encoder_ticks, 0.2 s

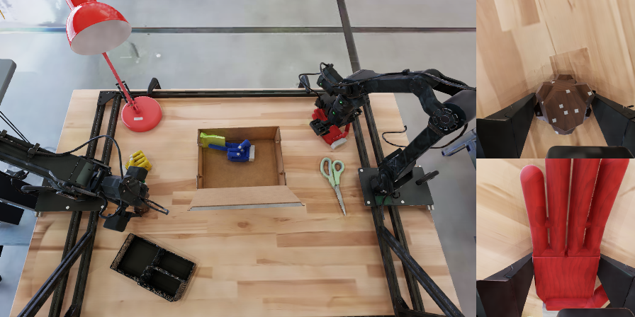R joints -59 95 47 -44 -1 4, 210 -330 15, -2 0 -100, 45 -89 -1, 60. L joints -16 54 17 -33 -1 -1, -45 291 17, -8 -32 -94, -97 26 -1, 56. Camera -253 8 834, 40 -2 -92, -2 -100 1
1378,3124,2588,1553,2041,2097,60,1869,2659,2237,1668,2040,2042,56

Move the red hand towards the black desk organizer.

1377,3120,2592,1544,2041,2097,20,1869,2650,2249,1647,2041,2043,51
